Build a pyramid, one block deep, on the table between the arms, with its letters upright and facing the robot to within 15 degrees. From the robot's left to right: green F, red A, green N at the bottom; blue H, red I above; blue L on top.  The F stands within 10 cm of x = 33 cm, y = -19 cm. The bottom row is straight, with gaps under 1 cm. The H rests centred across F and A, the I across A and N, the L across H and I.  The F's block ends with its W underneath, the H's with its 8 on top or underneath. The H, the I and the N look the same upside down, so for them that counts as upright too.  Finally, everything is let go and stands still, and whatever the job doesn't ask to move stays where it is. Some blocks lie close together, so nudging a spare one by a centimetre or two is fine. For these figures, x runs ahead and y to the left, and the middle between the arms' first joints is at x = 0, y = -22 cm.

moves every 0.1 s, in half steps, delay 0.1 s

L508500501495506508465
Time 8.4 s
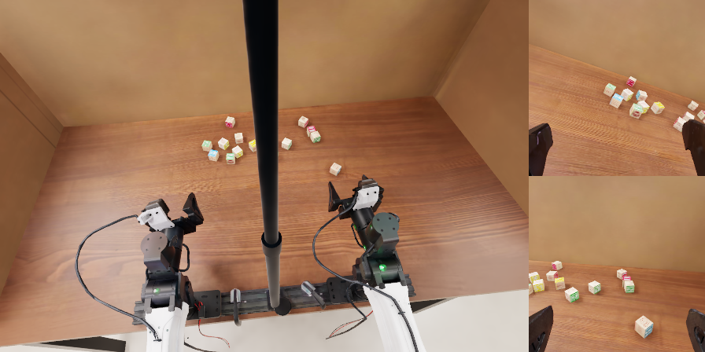C556 R551671360479500598598499521095 L434675348495508600592462508095

L518500502490512517465
L525506516479518530483
L531502531472526540500
L537502560468532543500
L539508584466538547500
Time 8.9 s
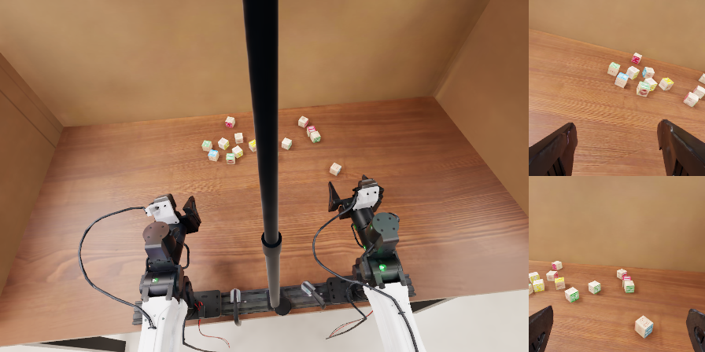C556 R551671360479500598598499521095 L436681351500525597596474507060

L540516610462542547500
L541520626464544545500
L545514643468548541500
L549512649470550537500
L552510655475552534500
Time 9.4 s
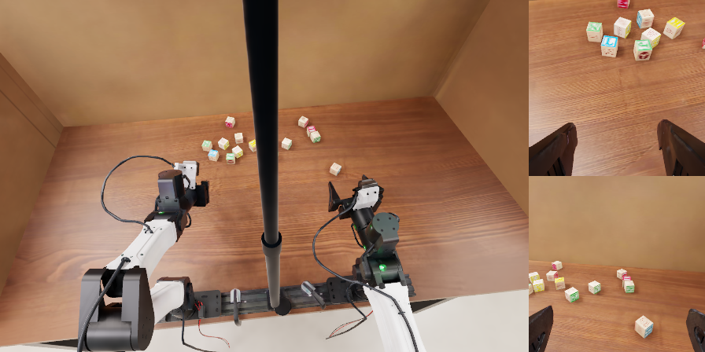C556 R551671360479500598598499521095 L443692374511560579599497488060

L554510658477554530500
L558510656477556528500
L564510655480556524500
L567510643482558522500
L566512633482556518500
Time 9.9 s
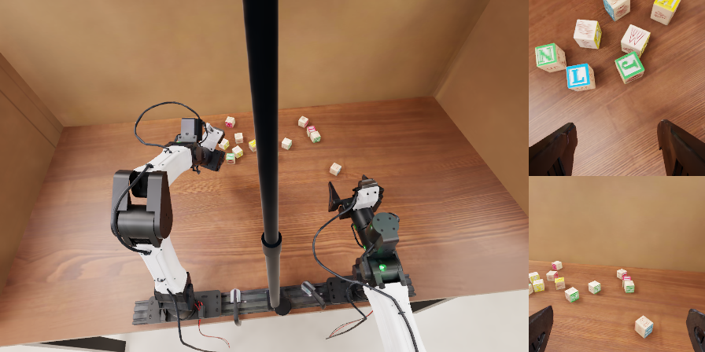C556 R551671360479500598598499521095 L452699403520582553590506458060

L558514610483554514500
L554514595487550511500
L550512571489544507500
L549512557492540503500
L545510538496532502500
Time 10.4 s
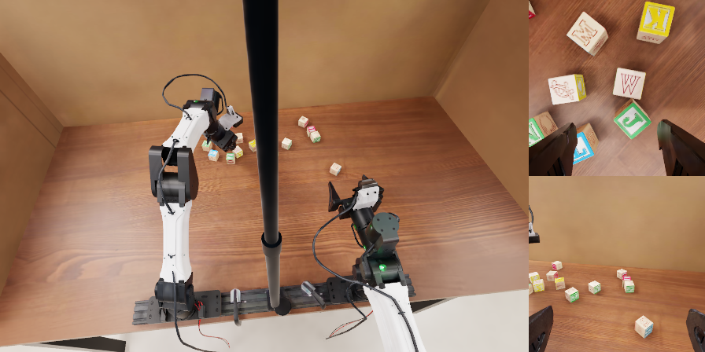C556 R551671360479500598598499521095 L459704420523593530576502435060

L539510530502524498500
L529508517504518498500
L523504512504514496500
L519504508502510496500
L518506506502508496500
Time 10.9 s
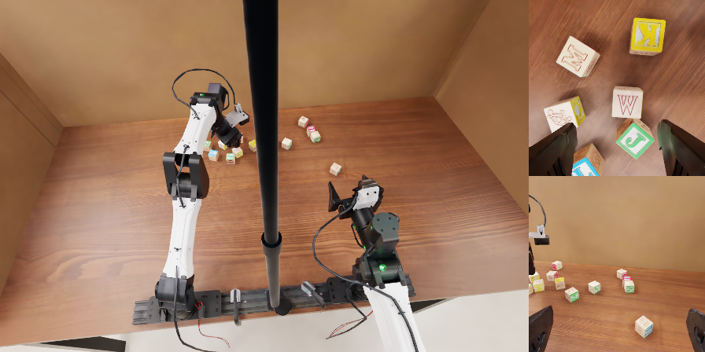C556 R551671360479500598598499521095 L464706424524594523568501426060

L518508504500506496500
L518508502500506496500
L518508504500506496500
L516506501500506498500
L510504501
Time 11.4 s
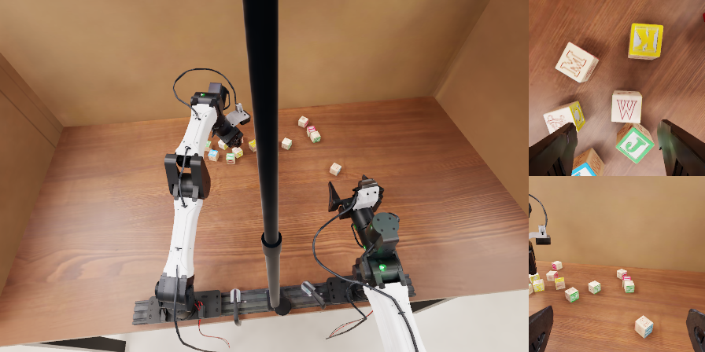C556 R551671360479500598598499521095 L465706425525594523566501425060

L504500500
hold
hold
hold
hold
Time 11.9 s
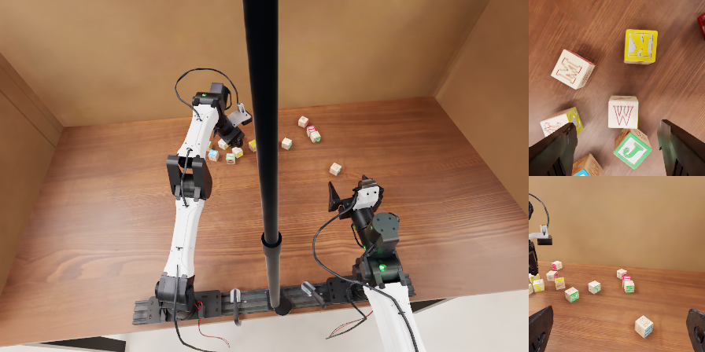C556 R551671360479500598598499521095 L466706425526594523565501424060

hold
hold
hold
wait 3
L504494498502502498500
L510486497506504499500
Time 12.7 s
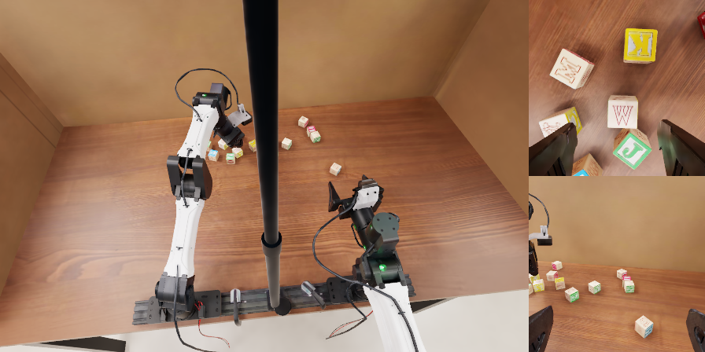C556 R551671360479500598598499521095 L466706425526594523565501424059

L511504491504504498500
L513494489506506499500
L513494493508504499500
L512506495506504499500
L509528489500502498500
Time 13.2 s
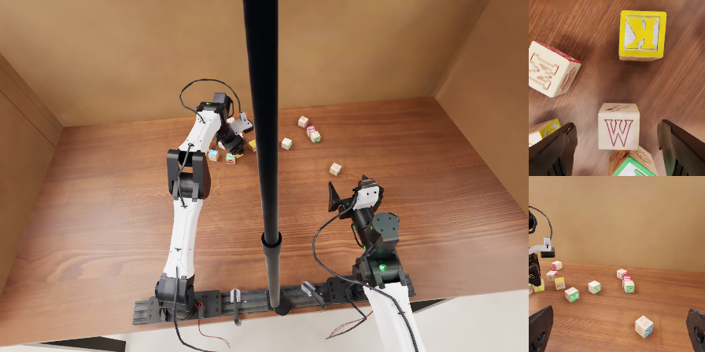C556 R551671360479500598598499521095 L467717424526594521564500423059

L505546484496502500500
L507518493498502498500
L506492501502502498500
L508486503
L508488503
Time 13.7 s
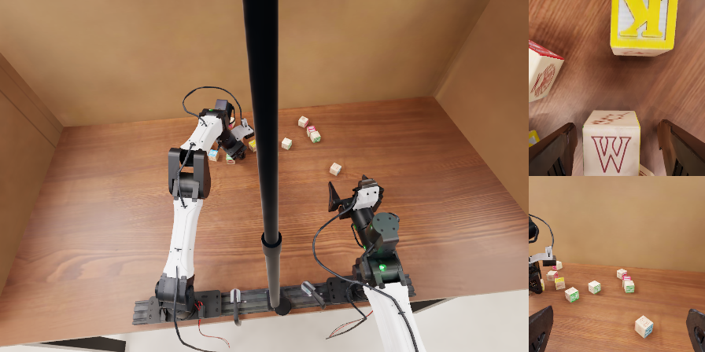C556 R551671360479500598598499521095 L467723423526594520564499423059

L506488503
L506488503
L506488503
L506488503
L506488503
L506488503
L504488502
L504488502
L502488502
L500490502
L500490502
L500490502
L500490502
L500490502
L500490502
L500492500
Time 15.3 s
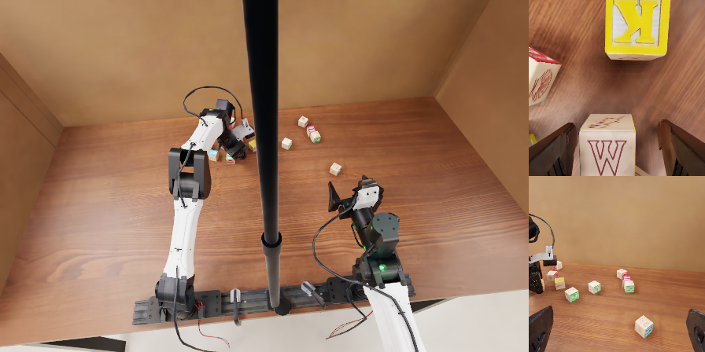C556 R551671360479500598598499521095 L468722423527594521563499422059

L500494500
hold
L498504496
L498508496
L498508496
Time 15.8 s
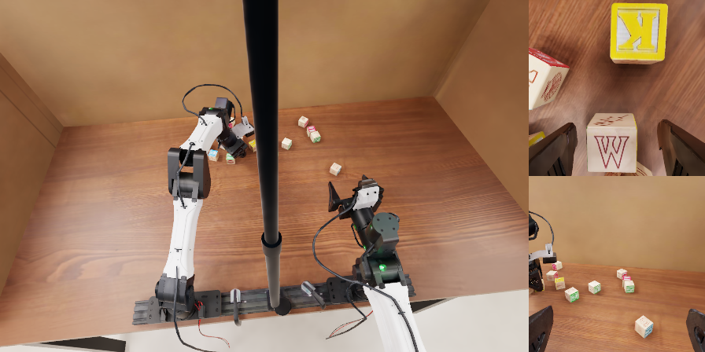C556 R551671360479500598598499521095 L468721424527594522563500422059

L498508496
L498508496
L498506498
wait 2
L500504498500500500460
L500504498500500500460
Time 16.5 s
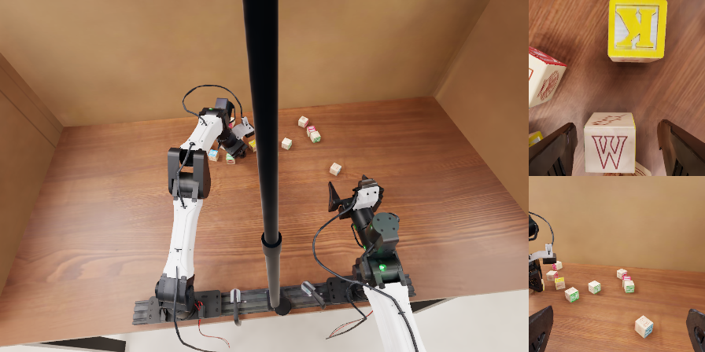C556 R551672360479500598598499521095 L468721424527594521563500422049

L500502500500500500478
L500500500500500500487
L500500500500500500487
L500500500500500500487
L501458506506500501490
L503416514512500499490
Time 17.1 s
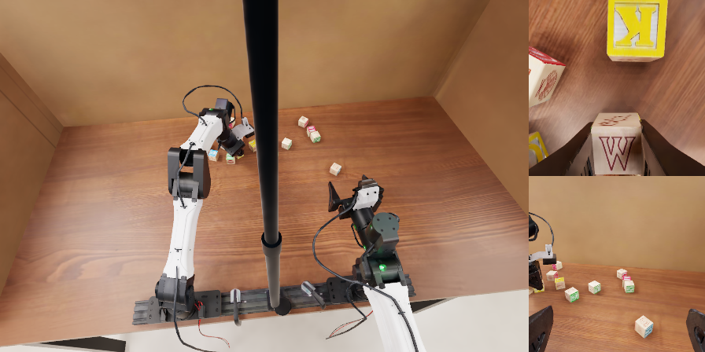C556 R551672360479500598598499521095 L468721424527594521563499422030

L516406499510504499490
L529402493512510499490
L558424463512518497490
L578454437510524499490
L587484402504528498490
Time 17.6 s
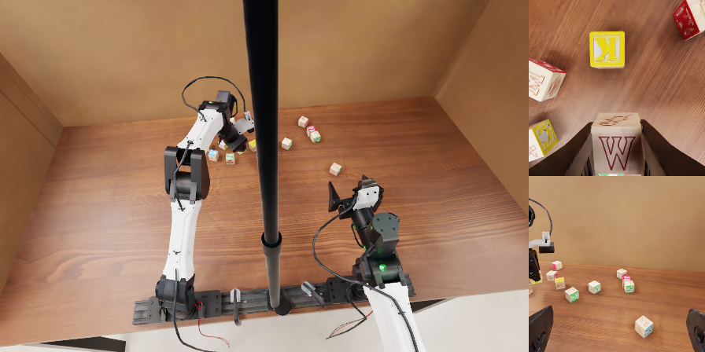C556 R551672360479500598598499521095 L473709419529593523559502419030

L585498381500530500490
L570502368498530500490
L558498369500530500490
L543494377502526498490
L532496388502522498490
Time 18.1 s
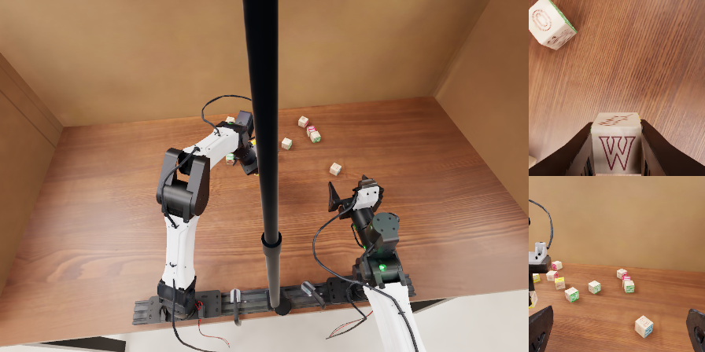C556 R551672360479500598598499521095 L489710393532593516540502409030

L520510415502516498490
L513524441500512498490
L505552464494506501490
L498574474490504503490
L499562486492502503490
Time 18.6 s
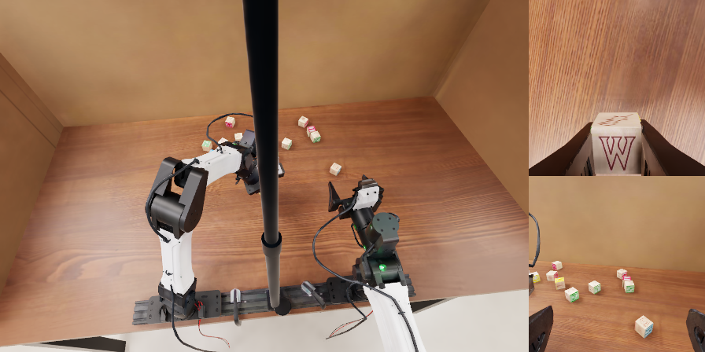C556 R551672360479500598598499521095 L492713378535593514532503405030

L497556486490502503490
L499544488490502503490
L501536492492502503490
L501532492494502503490
L501532494494500503490
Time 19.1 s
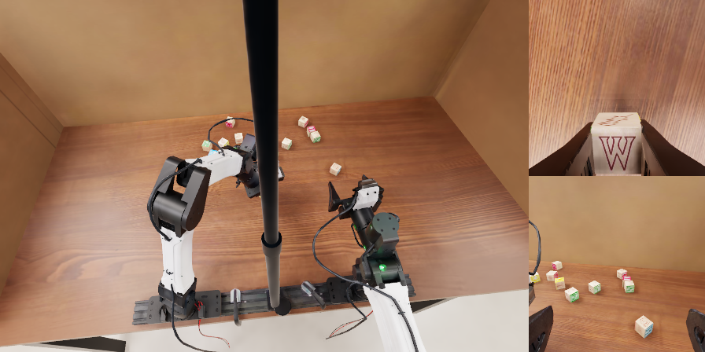C556 R551672360479500598598499521095 L492716377534593513531502405030

L501532494494500503490
L499532494494500503490
L499526494494500501490
L498514496
L500506498
hold
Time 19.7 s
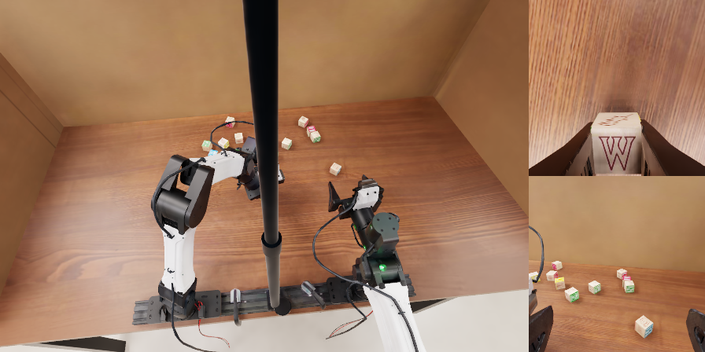C556 R551672360479500598598499521095 L492720376533594511531500405030

hold
hold
hold
hold
hold
L500500500500500500530
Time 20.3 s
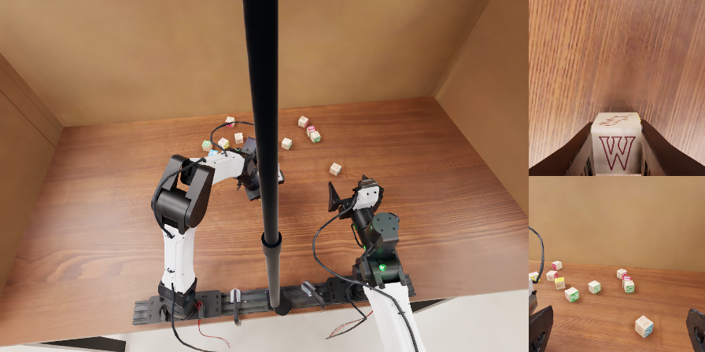C556 R551672360479500598598499521095 L492720376534594510531499405030

L500500500500500500530
L498500500500500500519
hold
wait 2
L503460510503498492500
L508422517504494482500
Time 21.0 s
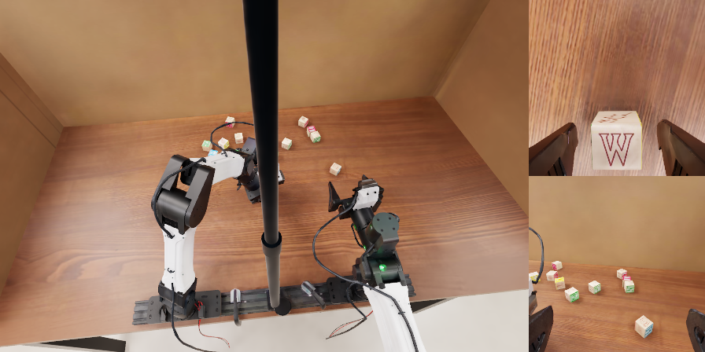C556 R551672360479500598598499521095 L492720376534594510531499405059

L521398510505496462500
L531372515511496443500
L518386518521494426500
L502422504524494418500
L489482485517500427520
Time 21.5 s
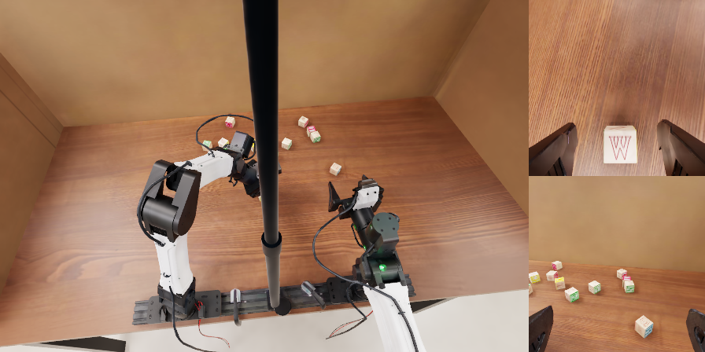C556 R551672360479500598598499521095 L496708378558579518531499405059

L491516471510506439520
L494532477508506455509
L491548485503504468500
L489558485494502481500
L491554489493500489500
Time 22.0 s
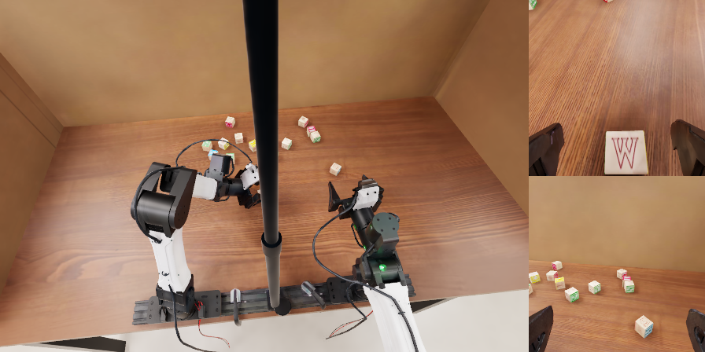C556 R551672360479500598598499521095 L494713378580553527530503405079

L494530497495500493500
L494516499494498495500
L494502503
L493498505
L493498505
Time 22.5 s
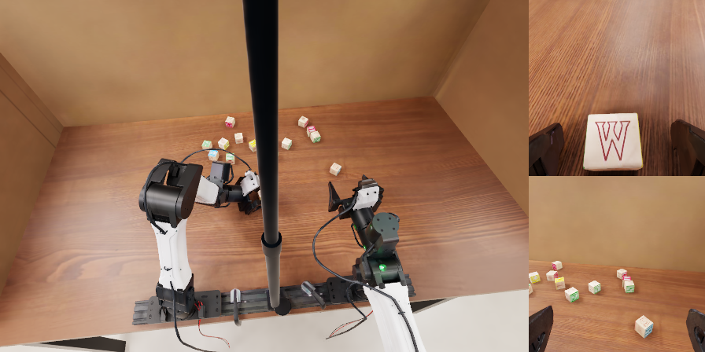C556 R551672360479500598598499521095 L494721376583551524528500404079

L491498505
L491498505
L491498505
L494498503
L498498502
hold
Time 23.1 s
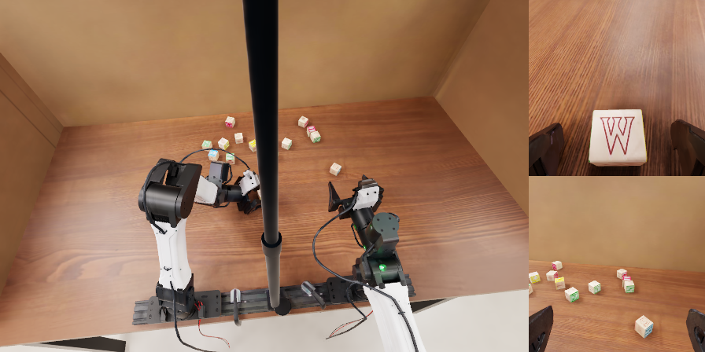C556 R551672360479500598598499521095 L493721376583550525529499404079

hold
L500498502500500500460
L500498502502500500460
L500498502502500500460
L500500502502500500476
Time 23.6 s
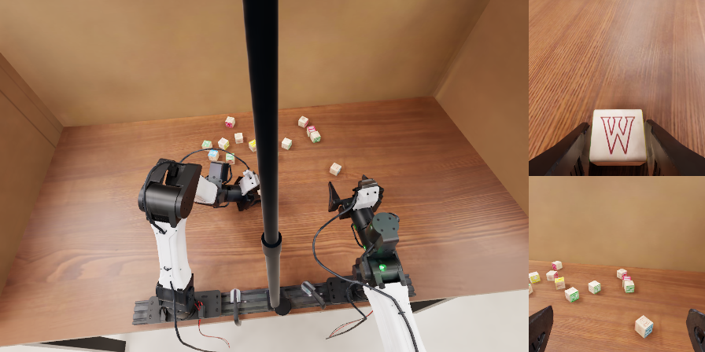C556 R551672360479500598598499521095 L493721376583550525530498405035

L500500502502500500487
L500500500500500500487
L500500500500500500487
L496470518502494502490
L493440533504486504490
L491424531491472509490
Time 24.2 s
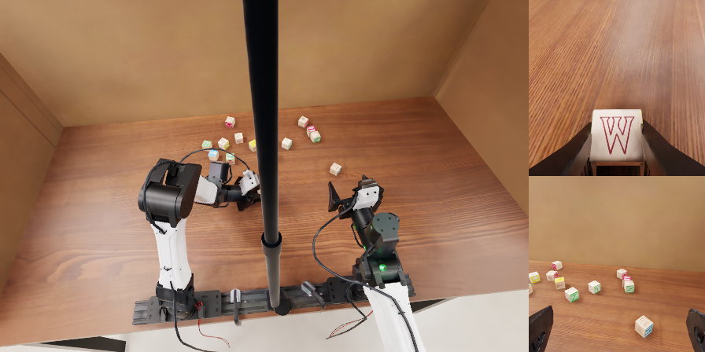C556 R551672360479500598598499521095 L493721376583550525530498405030

L493412533483462510490
L488424525467446513490
L483446514451436514490
L479462506439426512490
L477464508437422512490
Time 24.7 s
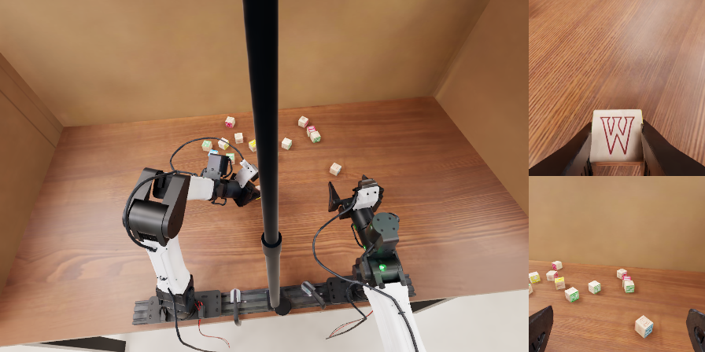C556 R551672360479500598598499521095 L488714374570566528555475421030

L477476506432418516490
L480488504428418518490
L480484504428418520490
L482484504430418520490
L475488506430418520490
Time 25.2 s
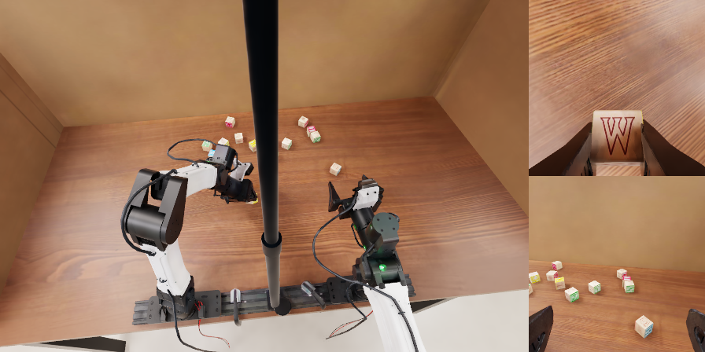C556 R551672360479500598598499521095 L482714368550586513586454478030

L469490507428416520490
L473490508428418520490
L477488508428418518490
L475492508434424520490
L477494508438432520490
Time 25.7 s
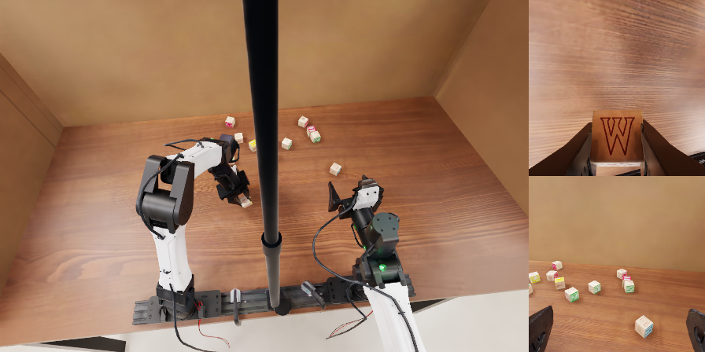C556 R551672360479500598598499521095 L477713364538591483585472544030

L481506508452446516490
L487518511465458513490
L492534501477474510490
L494548495485484507490
L496538496491492505490
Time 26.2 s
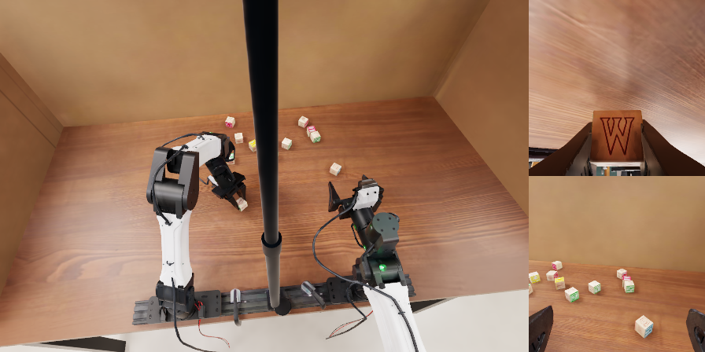C556 R551672360479500598598499521095 L474717364538587467569497572030

L497526492494496503490
L497514492496498504490
L497508494
L497506494
L497504494
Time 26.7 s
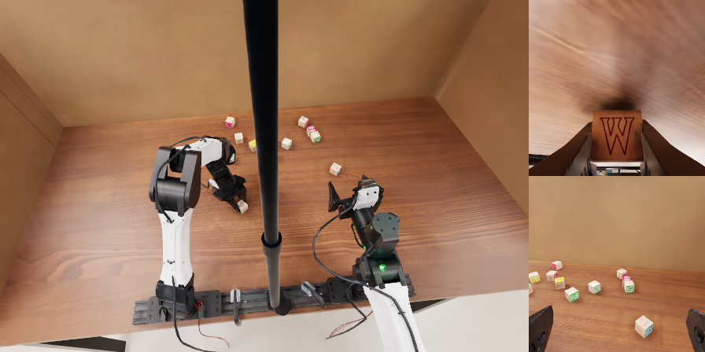C556 R551672360479500598598499521095 L474721363538586467567499574030

L497504494
L497504494
L497504494
L496502496
L498502498
hold
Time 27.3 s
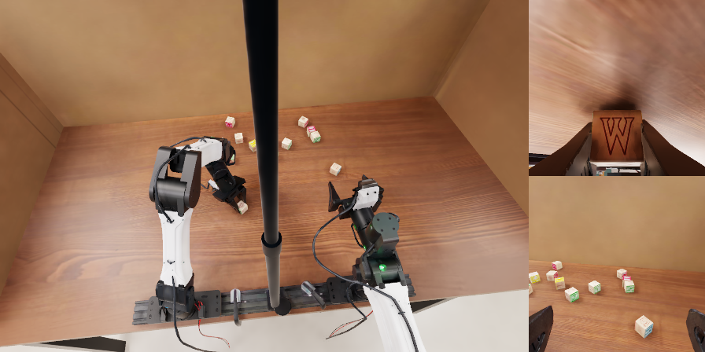C556 R551672360479500598598499521095 L473721363538586466567500574030

hold
hold
L498502500500502502530
L498502500500502500530
L500500502500500500519
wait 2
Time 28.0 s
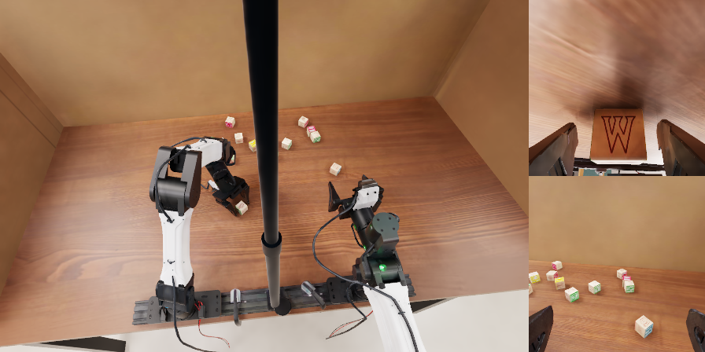C556 R551672360479500598598499521095 L473722363537586466567501574059

hold
L495472510507502509500
L491446515512504517500
L476432520527502537500
L467420533545500552500
L471420535566498568500
L471436528577494579500
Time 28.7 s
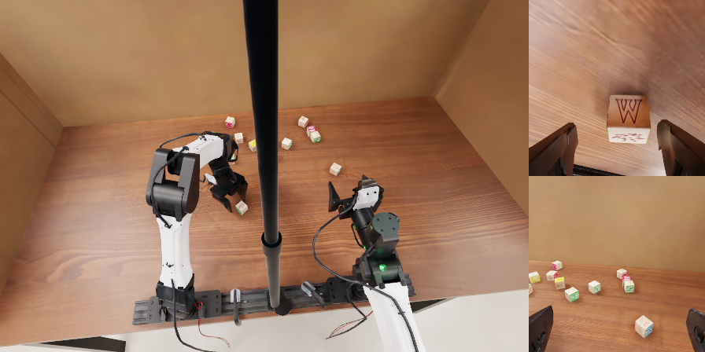C556 R551672360479500598598499521095 L470715365520595476568504574059

L474450516583490586509
L473450514588486588509
L475458510588486588500
L477464508586486586500
L488474501579490578500
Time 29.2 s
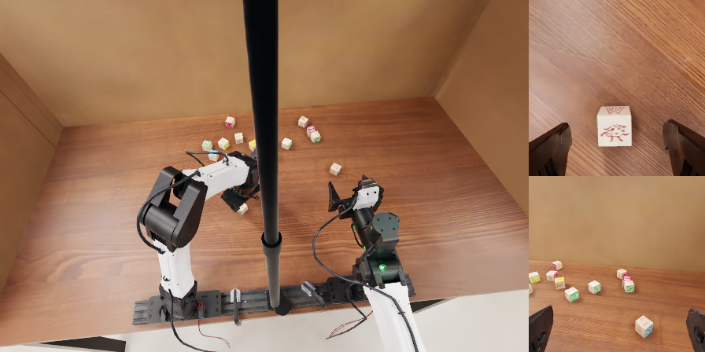C556 R551672360479500598598499521095 L471711366472592526568501573067

L500478500576494567500
L496510498556496551500
L492534499541494538500
L488540503526494522500
L490542501519496514500
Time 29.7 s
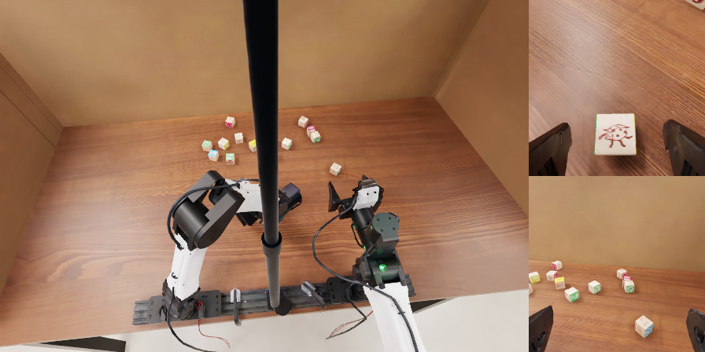C556 R551672360479500598598499521095 L473716364443564551567501574067

L496522500513500507500
L498510498509502507500
L500498500508504505500
L502496500506504505500
L500494498504504504500
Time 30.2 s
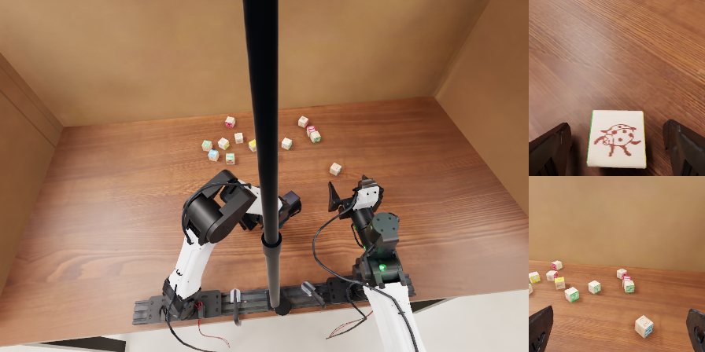C556 R551672360479500598598499521095 L472722364440560553566499575067

L500494498504504504500
L500494498504504504500
L502492498504504504500
L502492498
L502494500
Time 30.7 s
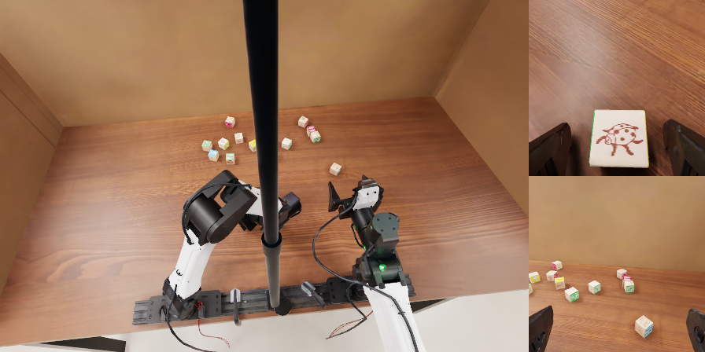C556 R551672360479500598598499521095 L471721364440559554566499575067

L500496500
L502496502
hold
hold
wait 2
L502498500500500500460
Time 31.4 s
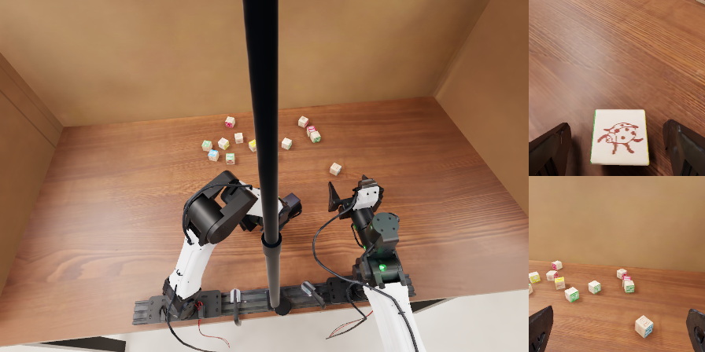C556 R551672360479500598598499521095 L471721364440557555567499574067

L502498500500500500460
L502498500500500500469
L500498502500498500486
L500498502500498500487
L502498502502498498487
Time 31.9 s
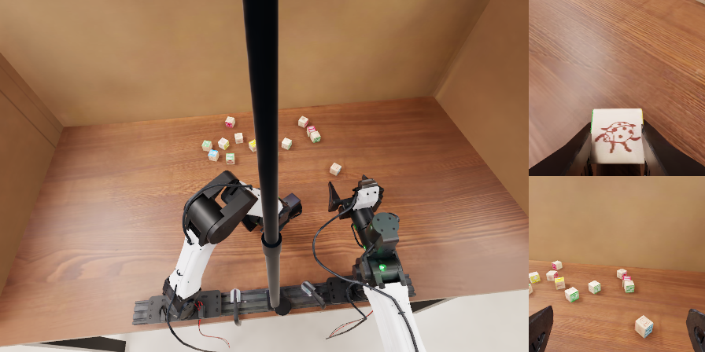C556 R551672360479500598598499521095 L472721364440557555567499574030

L502498502
L509478507499496488490
L517458510496492476490
L528450505486488457490
L536450499482482438490
L534466501473474419490
L534482501469468405490
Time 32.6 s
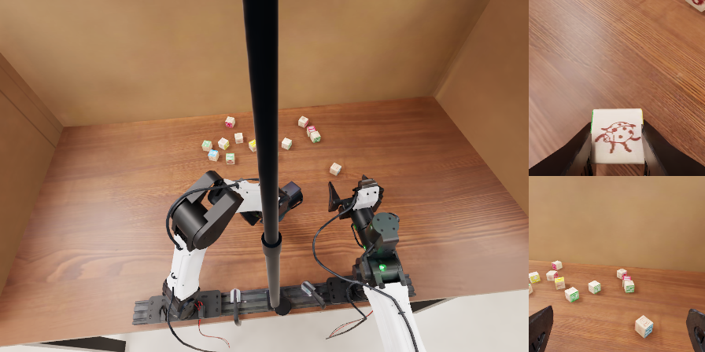C556 R551672360479500598598499521095 L474714364446568550564494577030

L534486503465466394490
L536484503464466388490
L536486497462466386490
L535490489460466386490
L531498487458464390490
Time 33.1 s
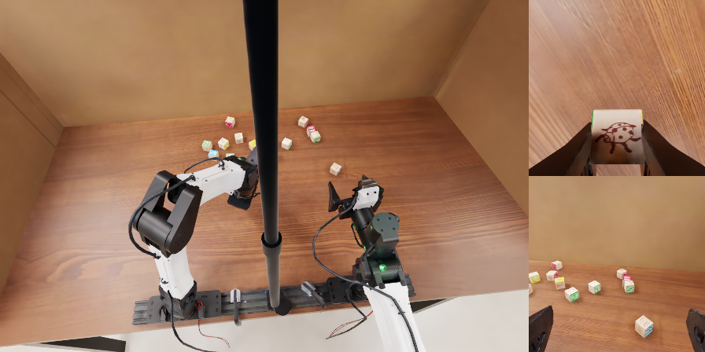C556 R551672360479500598598499521095 L475711367492597524530479593030

L526508484456464392490
L515506489461464402490
L505506494466464411490
L507526491472474431490
L509542487476482450490
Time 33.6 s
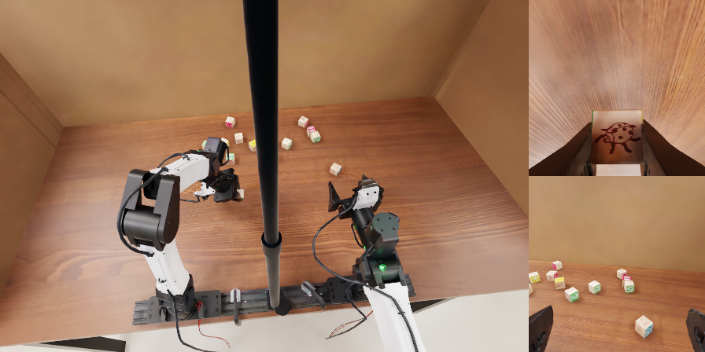C556 R551672360479500598598499521095 L472711369538592512497488599030

L516552479481492466490
L512556479484494476490
L508542481488496483490
L506530480489496485490
L505516484491496487490
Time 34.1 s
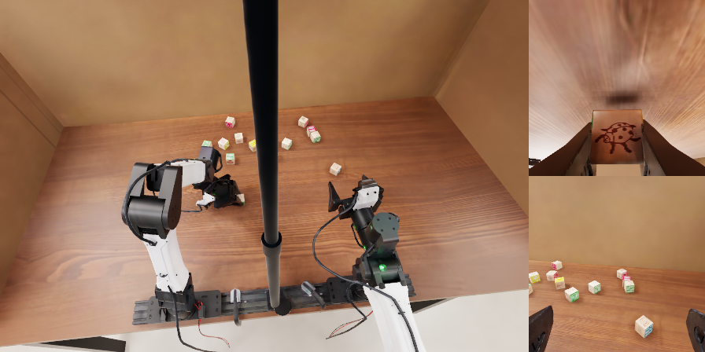C556 R551672360479500598598499521095 L472720369552585509488497599030

L503512486491496489490
L503512486491498489490
L503512486491498489490
L503510486493498489490
L503508488493498489490
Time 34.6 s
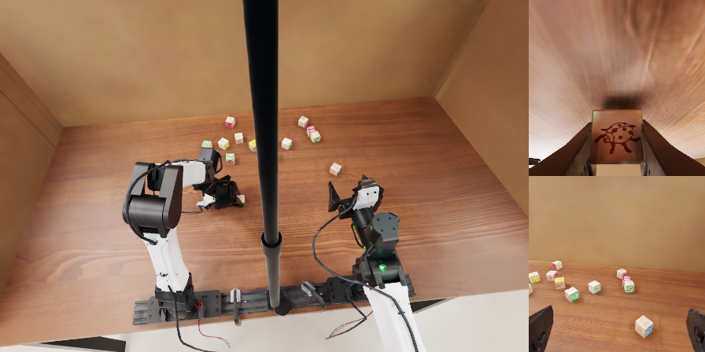C556 R551672360479500598598499521095 L473721369553584508488498599030

L503508488495498491490
L503506492497498494490
L503502494
hold
hold
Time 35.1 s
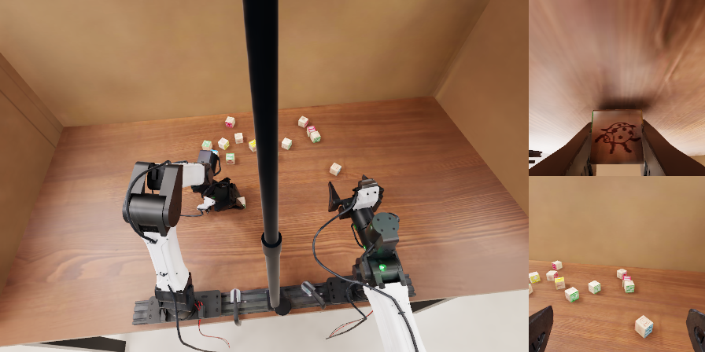C556 R551672360479500598598499521095 L473722367557582507487501599030

hold
hold
L498500502500500502531
L498500502500500500531
L498500502500500500519
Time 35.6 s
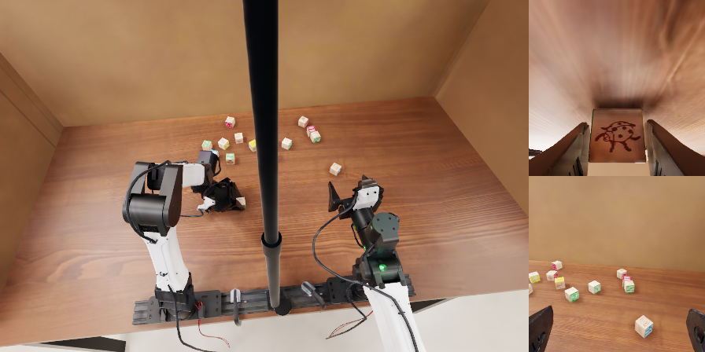C556 R551672360479500598598499521095 L473722367557582507487501599050

hold
hold
hold
R497500506500498498465 L489472513509504511500
R497500510498498496465 L478444524518508520500
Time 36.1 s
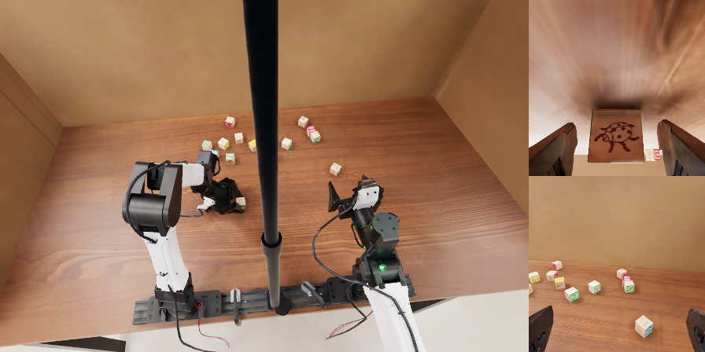C556 R551671360479499598598499521086 L473722367557582507486502599059

R493510532493496493483 L456418522526520541500
R489514549487496493500 L438394524537532558500
R489538575475496490500 L410392514541548578500
R488544589469496487500 L390402500540556592500
R488544613465496485500 L377418481535566602500
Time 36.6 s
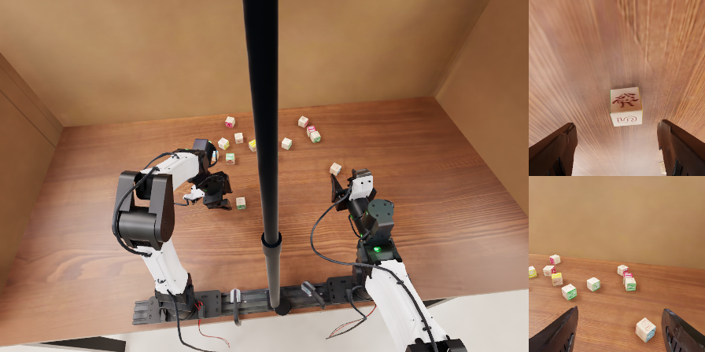C556 R549675369477508597597498523060 L463709364534594505500495600059

R486544629465496485500 L370424468531570605500
R487546643463494485500 L372422468527566601500
R488550648463494485500 L375426460523560597500
R488546654463492485500 L403440465521548576500
R488548656463492485500 L432452470519540558500
